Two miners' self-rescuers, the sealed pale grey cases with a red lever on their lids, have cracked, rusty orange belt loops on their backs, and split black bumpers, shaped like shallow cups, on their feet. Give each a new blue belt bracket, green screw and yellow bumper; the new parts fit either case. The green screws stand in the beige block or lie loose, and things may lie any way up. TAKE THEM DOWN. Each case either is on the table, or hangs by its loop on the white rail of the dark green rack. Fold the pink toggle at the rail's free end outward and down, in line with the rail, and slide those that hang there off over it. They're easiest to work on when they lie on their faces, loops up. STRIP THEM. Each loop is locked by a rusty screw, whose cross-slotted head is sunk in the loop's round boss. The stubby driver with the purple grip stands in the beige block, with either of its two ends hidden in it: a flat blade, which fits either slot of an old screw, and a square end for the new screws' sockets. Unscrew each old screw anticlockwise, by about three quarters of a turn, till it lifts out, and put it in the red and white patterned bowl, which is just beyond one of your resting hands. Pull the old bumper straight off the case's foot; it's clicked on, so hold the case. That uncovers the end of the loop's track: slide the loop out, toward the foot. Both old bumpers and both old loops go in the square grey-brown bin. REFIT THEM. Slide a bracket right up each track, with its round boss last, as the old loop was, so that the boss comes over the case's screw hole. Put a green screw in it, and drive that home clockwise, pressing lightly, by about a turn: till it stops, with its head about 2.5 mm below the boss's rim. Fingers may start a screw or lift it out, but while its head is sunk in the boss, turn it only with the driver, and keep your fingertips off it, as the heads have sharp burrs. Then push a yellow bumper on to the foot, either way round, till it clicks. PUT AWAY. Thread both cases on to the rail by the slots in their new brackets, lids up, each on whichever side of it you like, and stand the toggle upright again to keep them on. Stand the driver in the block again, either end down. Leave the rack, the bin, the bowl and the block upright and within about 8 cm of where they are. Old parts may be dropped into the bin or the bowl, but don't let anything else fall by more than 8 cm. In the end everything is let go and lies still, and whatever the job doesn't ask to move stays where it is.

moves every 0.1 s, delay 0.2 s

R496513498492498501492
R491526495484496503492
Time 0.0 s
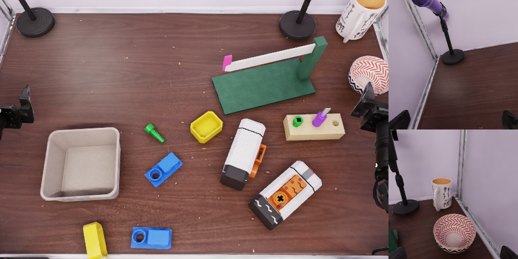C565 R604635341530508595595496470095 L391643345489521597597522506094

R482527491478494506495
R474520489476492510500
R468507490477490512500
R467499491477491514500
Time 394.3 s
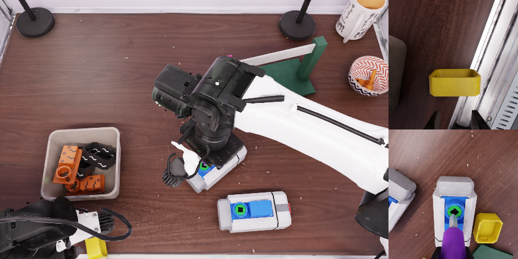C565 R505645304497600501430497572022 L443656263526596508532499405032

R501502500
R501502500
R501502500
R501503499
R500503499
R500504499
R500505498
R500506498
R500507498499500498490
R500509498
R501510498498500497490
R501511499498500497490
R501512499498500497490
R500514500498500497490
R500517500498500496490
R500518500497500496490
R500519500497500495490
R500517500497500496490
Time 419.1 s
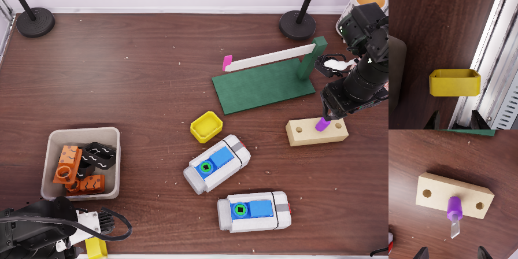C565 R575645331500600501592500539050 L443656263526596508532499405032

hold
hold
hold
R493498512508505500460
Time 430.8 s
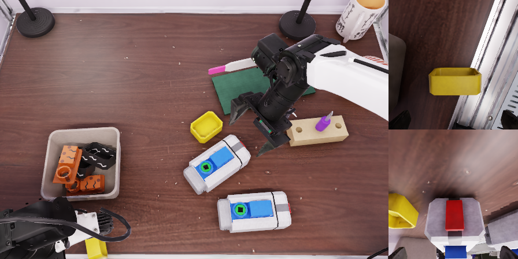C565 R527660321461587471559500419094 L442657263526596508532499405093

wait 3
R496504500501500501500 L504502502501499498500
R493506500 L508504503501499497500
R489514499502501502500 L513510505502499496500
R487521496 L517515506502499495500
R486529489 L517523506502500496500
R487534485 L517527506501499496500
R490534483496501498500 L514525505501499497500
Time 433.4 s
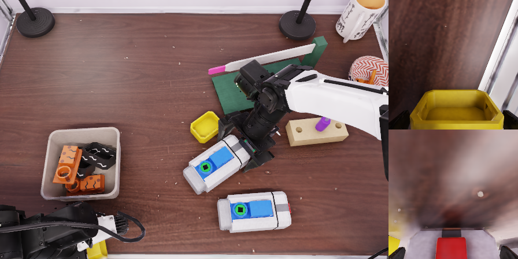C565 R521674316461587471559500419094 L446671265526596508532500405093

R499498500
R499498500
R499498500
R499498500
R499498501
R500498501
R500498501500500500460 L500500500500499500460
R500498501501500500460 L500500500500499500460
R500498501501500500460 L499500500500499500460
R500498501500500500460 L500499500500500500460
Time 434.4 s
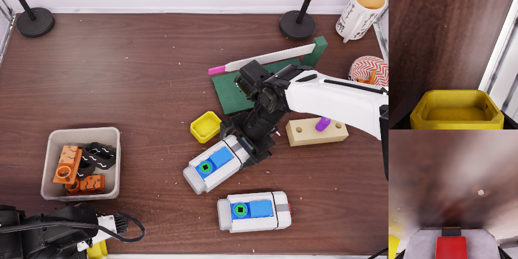C565 R521673316460587471559500419074 L446671265526596508532500405072

R500499500500500500460 L500500500500500500460
R500499500500500500460 L500500500500500500460
hold
hold
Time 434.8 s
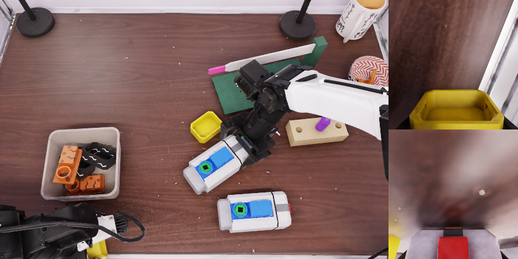C565 R521673316460587471559500419074 L446671265526596508532500405072

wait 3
L493496498499500503490
L487492496498500506490
L485475496497499508490
L486457497497498508490
L502432504498496503490
L514418510500495499490
L531424520501492497490
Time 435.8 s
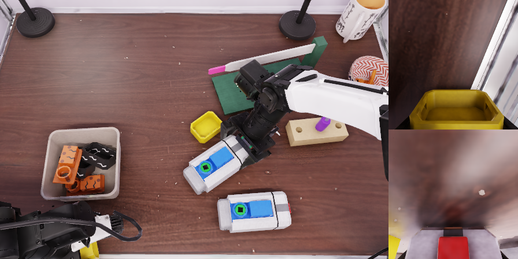C565 R521673316461587471559500419074 L444662264521598507533500405072

L543439527501490497490
L557465537500487499490
L568481544500484498490
L571494546501484495490
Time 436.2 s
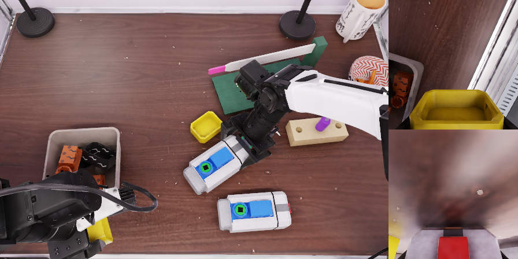C565 R521673315461587471559499419074 L459641273525596510541499409072

L571502545502486493490
L563516538503489491490
L558526534504491490490
L545540525504494491490
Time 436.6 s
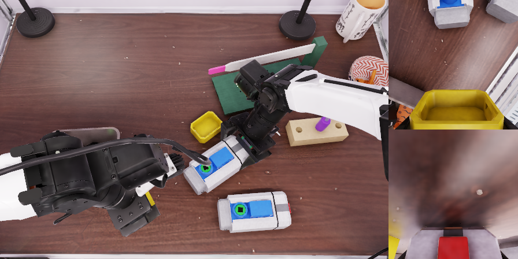C565 R521673315461587471559499419074 L478645285522597513553499415072

L537549520503495492490
L525546515502497495490
L518542512501498498490
L514527511
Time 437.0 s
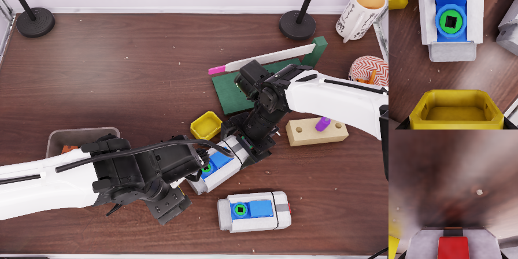C565 R521673315461587471559499419074 L487662290523596514557498418072

L512516511502499497490
L507508509501499498490
L505505508
L504502506
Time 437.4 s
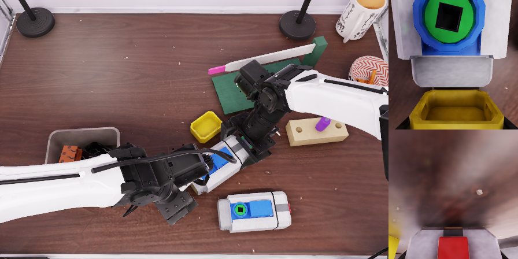C565 R521673315461587471559499419074 L489670291522597514558499418072

L504500505
L503500504
L503500504
L503500504
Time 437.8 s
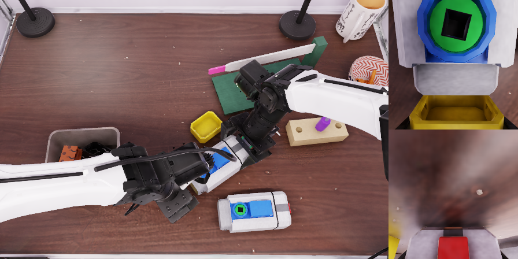C565 R521673315461587471559499419074 L489671292523596514558499419072

L503500504
L502500503
L502500502
L502500501
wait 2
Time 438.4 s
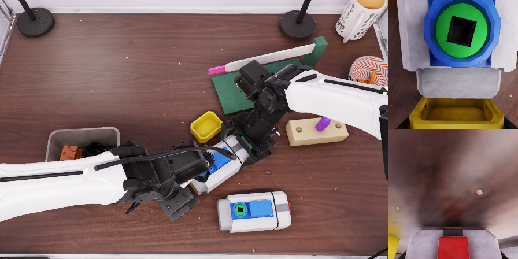C565 R521673315461587471559499419074 L490671293523596515559498419072

L501500501500500500517
L501500501500500500517
L504499502501500499516
L508495504502500497500
L515488506507501489500
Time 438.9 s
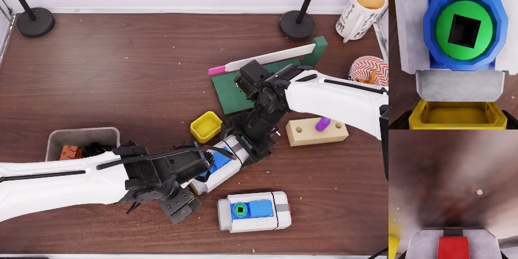C565 R521673315461587471559499419074 L489672293522597514559499419087

L521484508511501483500
L519481508516501477500
L515475507520500472500
L514468505522500469500
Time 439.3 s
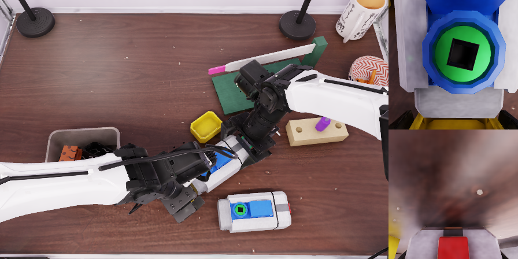C565 R521673315461587471559499419074 L492674295529594519559498419087

L517464504523500467500
L515470501520501471500
L510476499517501475500
L505483497512501483500
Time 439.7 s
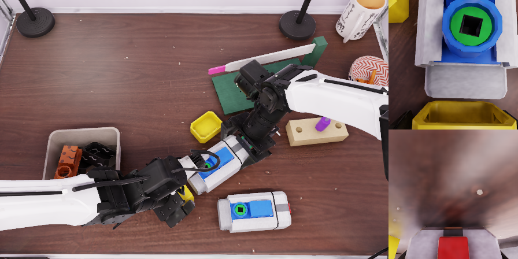C565 R521673315461587471559499419074 L491673295548581534559499420087

L501487495508502489500
L504484496506502491500
L505482497505502493500
L506481498505502493500
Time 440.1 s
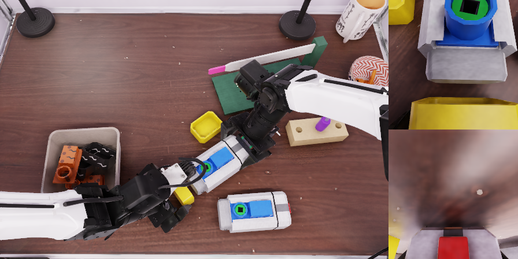C565 R521673315461587471559499419074 L489675294554575539559499420087

L506481497504502494500
L505483497504502495500
L504484496504502495500
L504486497503501496500
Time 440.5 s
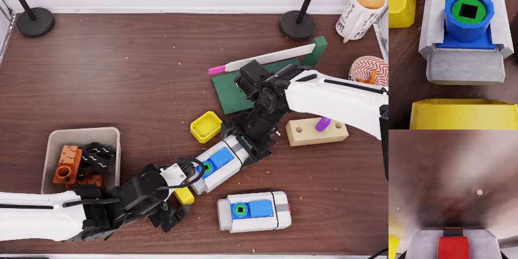C565 R521673315461587471559499419074 L490674294555573539559499419087

L502491498502501497500
L501497500
hold
L499502500
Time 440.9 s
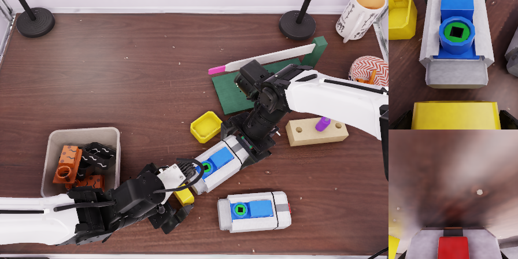C565 R521673315461587471559499419074 L491670293559570541558499418087

L499502500
L499502500
L499502500
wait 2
L500501500500500501460
L500501500500500501460
L500501500500500501460
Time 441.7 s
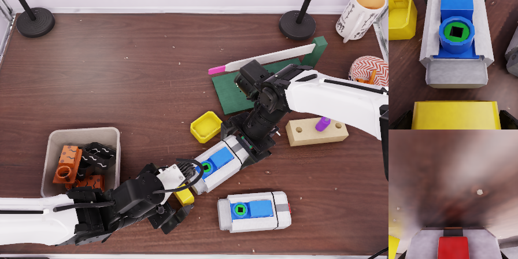C565 R521673315461587471559499419074 L491670293559570541558499418074

L500501500500500501460
L500501500500500501460
L500501500500500501460
hold
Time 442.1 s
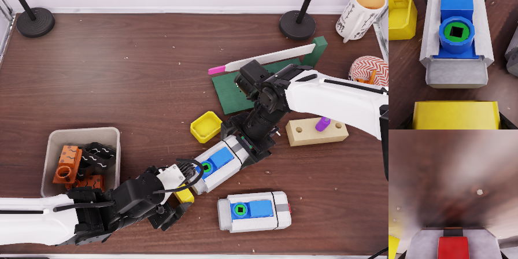C565 R521673315461587471559499419074 L491670293559570541558499418073

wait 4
L501501501
L502500503500499500490
L502500505
L504499505
L505499506
L506498507500499498490
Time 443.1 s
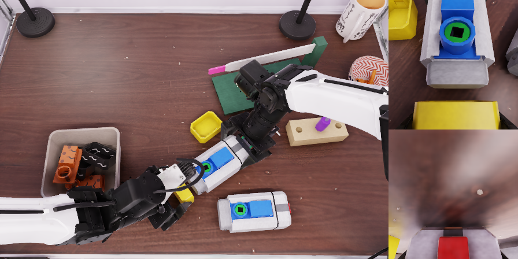C565 R521673315461587471559499419074 L491670294558570541558499418073

L507498507
R500499501 L508498508
L509498509
R497500500501501500490 L510498510
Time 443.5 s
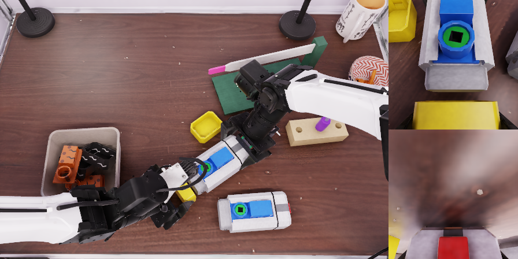C565 R521673316461587471559499419074 L492670294558570541558500418073

R495501498 L510499510
R490502493 L514498512
R486503487 L516497515
R488503487499500500490 L521495518
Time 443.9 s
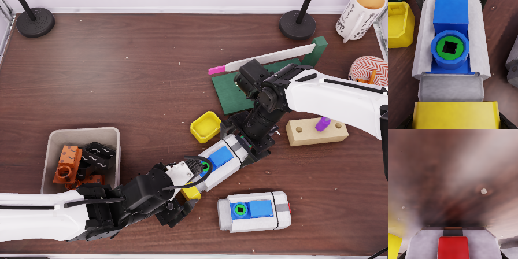C565 R521673316461588472559500419074 L494670295558570541558500418073

R489503487498499501490 L526494521501499496490
R493502488497498502490 L523494516502500494490
R496501490496498502490 L520493512502500492490
R493501489496498503490 L513495506502500492490
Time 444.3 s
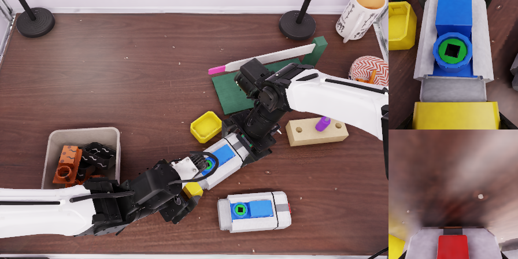C565 R522673317463589474557500418074 L496670297554573541559502420073

R492500489497498503490 L506497502502501492490
R491501489497498503490 L506497502502501492490
R491501489497498503490 L506497503502500492490
R491501489497498503490 L505497504501500494490
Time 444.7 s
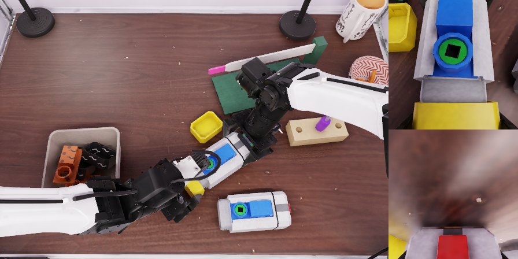C565 R523673318463589474557500418074 L496670298555572542560501420073

R492501489497498503490 L505497504501500494490
R492501490496499503490 L505497503500501495490
R493501490497499503490 L505498503500501495490
R493501490497499503490 L505498502500501495490
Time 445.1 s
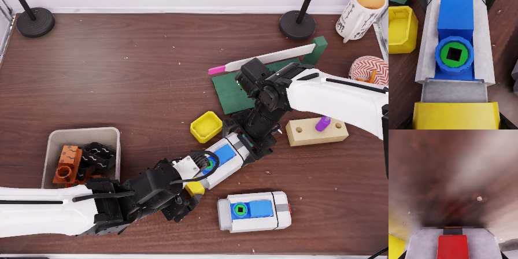C565 R522673317463589474558500418074 L496670298556571543560501420073

R494501491497499502490 L505498500500501496490
R495501492496500502490 L505497500500501496490
R495501492496500502490 L505497500
R495501492497500502490 L505497500
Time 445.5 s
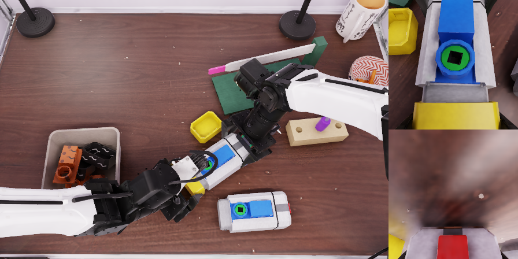C565 R522673317463589474558500419074 L496670298557570543559501420073

R495501492497500502490 L505497500
R495501492497500502490 L505497500
R495501492497500502490 L505497500
R495501492496499502490 L505497500
R495501492496500502490 L505497500
R495501492497500502490 L505497500
R495501492497499502490 L505497500
R491502491498500502490 L505498503500500499490
R487502490499501501490 L505499505499500500490
R483503487499501500490 L510497509
R478503485500500500490 L515496513499500501490
R482503487 L519494516
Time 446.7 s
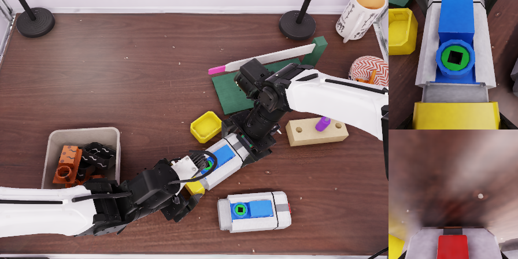C565 R522673317463589474558500418074 L497670298558570542559500419073

R486503488500498501490 L521492518501499500490
R500500500500500500490 L500500500500500500490
hold
L496502497
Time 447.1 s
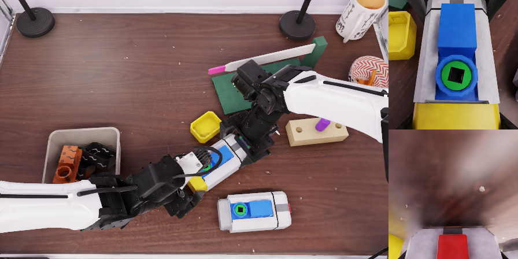C565 R521673316464590475558500418074 L498670300557572541558500419073

L496502497
L496502498
L496502499
L496502499
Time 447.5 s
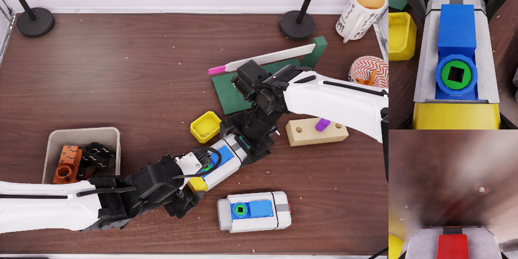C565 R521673316464590475558500418074 L498670300558570541558500419073

L496502498
L496502498499499501522
L496503498499499501522
L495503498499499502521
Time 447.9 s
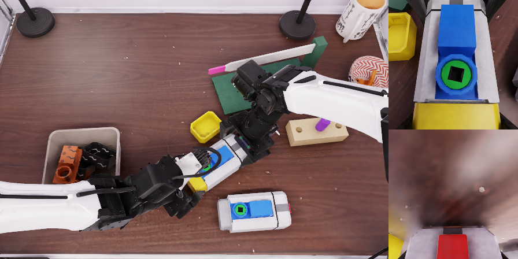C565 R521673316464590475558500418074 L498670300558570542558500419073

R504500502 L492506497498499504500
R511502508500503498490 L485504493498499506500
R512502510501503497490 L480501489497499507500
R511502508501503497490 L473492481497501508500
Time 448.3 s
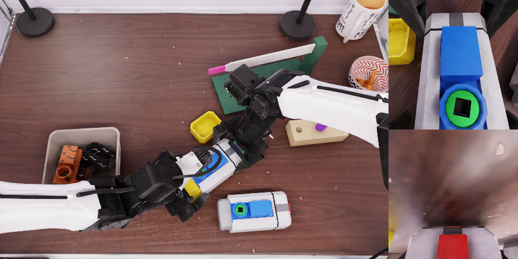C565 R517673313462589473561501420074 L499669300560568542558499418093

R508502505501502497490 L470479476498503507500
R504502502 L472464481500513504500
R503502501 L473461487502522504500
R502501500 L472456513509533502500
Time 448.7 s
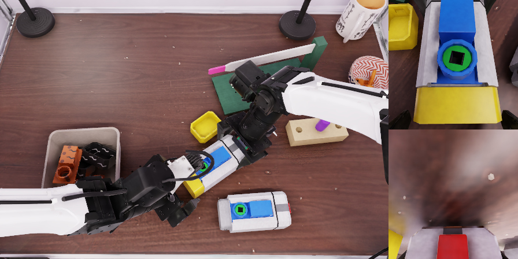C565 R519673316462589474558501419074 L493665295558571539556500417093

L469454536515540499500
L468452555525541495500
L474446561534543490500
L479449562544542487500
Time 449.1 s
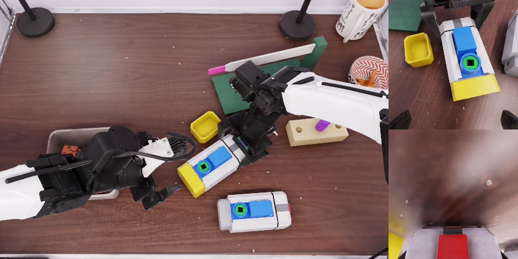C565 R520673316463590475558501419074 L482653309568566531534508406093

L481456565551541485500
L479482566554538488500
L475500568556534490500
L476510562551528492500
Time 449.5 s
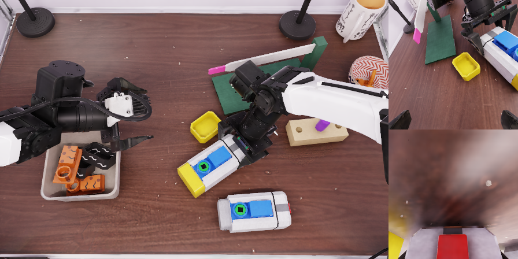C565 R520673316463590475558501418074 L471644334584546530509543410093

L478513556546523494500
L489506537533517496500
L498501523522512497500
L504495508512508498500
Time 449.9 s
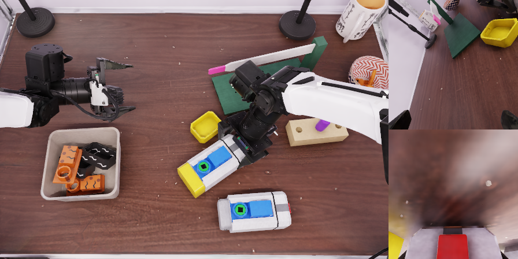C565 R520673316463590475558501418074 L460654355590531530498573432093

L504494503505505498500
L503495501501503499500
L502496500
R502499498499500500490 L503497500498503500500
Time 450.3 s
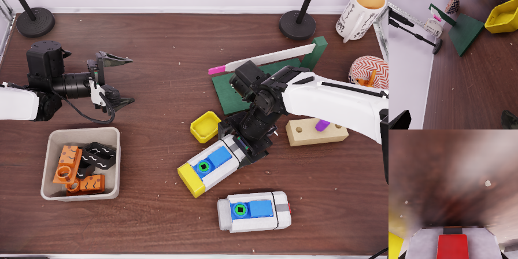C565 R520673316464590475558501418074 L461654357592527529495580440093

R502498497499500499490 L502497500498502500500
R504490496499499498490 L502497500498502500500
R505482496 L501500498497502500500
R506468500506493497490 L501502497496501500500
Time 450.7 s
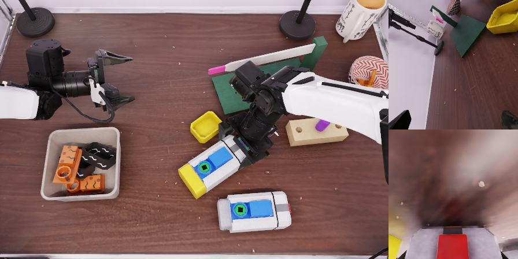C565 R520673316464590474558500418074 L461653358592526528495581442093

R506455506514488497490 L500502498
R499436514530476497490 L500502499
R494422519543467498490
R489412518552461496490
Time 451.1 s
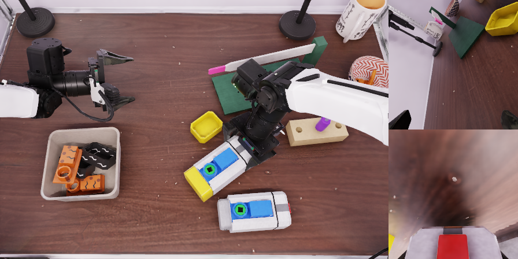C565 R524667315472593477563500422074 L461653357593527526494579439093

R487409518555459495490
R482414526558462493490
R476419535560465493490
R464429545563470493490
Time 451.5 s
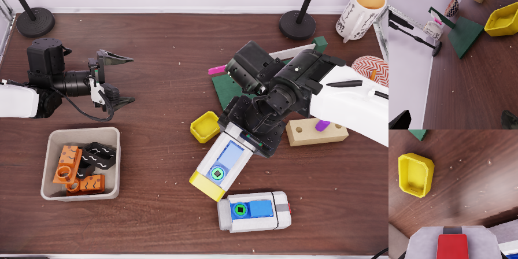C565 R520642315477597512587526458074 L461653357593527526494579439093

R452433553566473494490
R440442561567478494490
R433449565568482495490
R434467566562488493490
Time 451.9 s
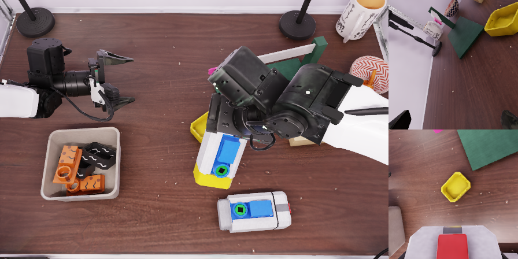C565 R510629321474584547596527504074 L461653357593527526494579439093

R436487565555494490490
R447498563544499491490
R457496560536501494490
R469482557528503501490
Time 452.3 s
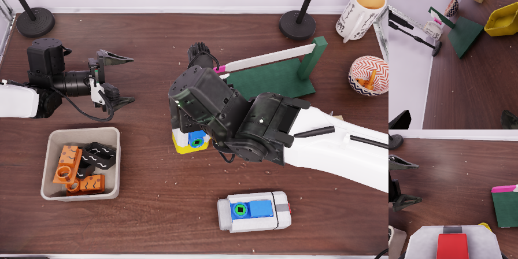C565 R493634333472563572595507531074 L461653357593527526494579439093

R475467557523504507490
R484471557517505508490
R490472560515506508490
R491472560514506509490
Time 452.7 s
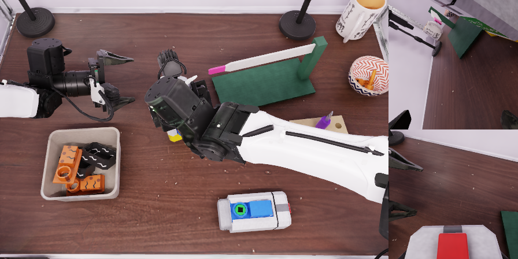C565 R486640343473557577593496535074 L461653357593527526494579439093

R489473558514504509490 L499499501
R488473552513504509490 L498500501
R488472548513503509490 L497500502
R489470541513504509490 L497500501
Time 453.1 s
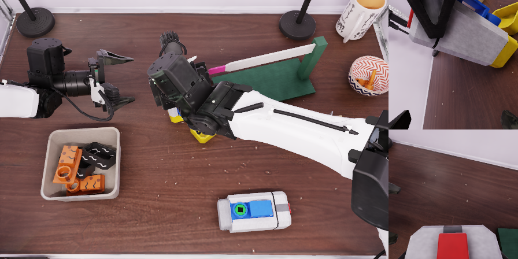C565 R486642356475556579594496533074 L462653357593527526495579439093

R491468534513504509490 L497500501500499500500
R493468527513504509490 L497501500
R493467522513504508490 L497501500
R493468520513504508490 L498501499
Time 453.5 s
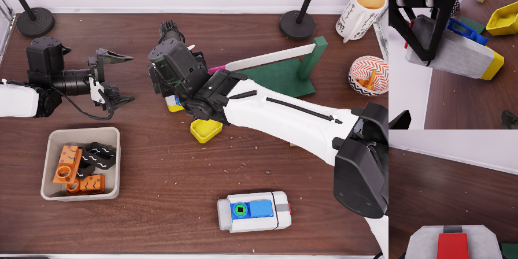C565 R485643362475556579595497532074 L461653358593526527495580440093

R494467520513504508490 L498502499
R494467520513504508490 L498502499
R494467520513504508490 L498502499
R494468519513504508490 L498502499
R496472517512505508490 L499502499
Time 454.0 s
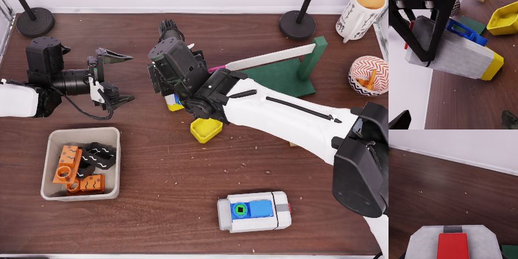C565 R484642362474555579594497533074 L461653358593526527495580440093

R497476514510504508490 L499502498
R497482510507503507490 L500502498
R496487506505501505490 L500502498
R495491503503500504490 L500502498
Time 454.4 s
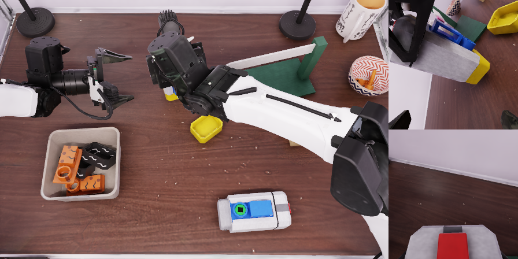C565 R484637366475548584596498529074 L461653358593526527495580440093

R495495500502499503490 L500502498
R496498499
R498500498
R498502498
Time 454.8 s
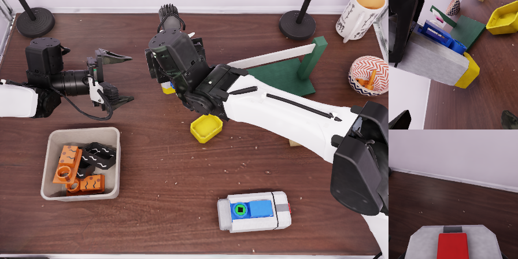C565 R483634368474544586596500528074 L461653358593526527495579439093

R499503497
R499504497
R499504497
R499504497
R499504498
R500504498
R500504498
R500504498
R500504498
R501503499
R501503499
